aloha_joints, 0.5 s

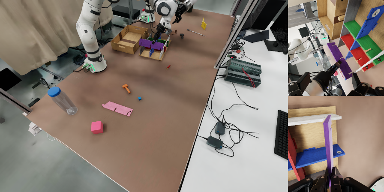R joints 55 34 -9 -90 3 95 44, 369 -113 145, -31 -37 -88, 10 -93 36, 7. L joints -31 14 17 -123 -70 97 -111, 417 173 252, -39 -83 -39, 47 18 -86, 84. Camera 852 -1152 858, -30 50 -81, 88 48 -2
[-0.548, 0.249, 0.293, -2.152, -1.216, 1.690, -1.943, 0.95, 0.966, 0.593, -0.157, -1.566, 0.056, 1.655, 0.775, 0.08]

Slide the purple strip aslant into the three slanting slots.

[-0.548, 0.249, 0.293, -2.152, -1.216, 1.690, -1.943, 0.95, 0.943, 0.626, -0.136, -1.529, 0.054, 1.657, 0.753, 0.00]
